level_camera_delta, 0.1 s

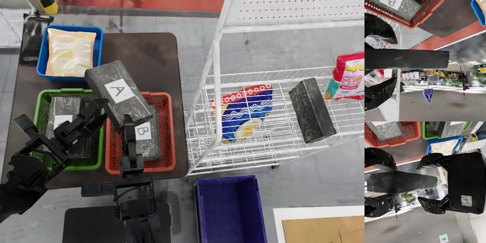R -107 673 230, -18 11 98, 22 -96 15, 48. L -160 664 270, 61 25 75, 21 -97 15, 78. Camera 867, 8 94 33, 100 -9 0

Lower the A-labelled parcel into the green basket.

R500500500500500500455 L504502506500500500501
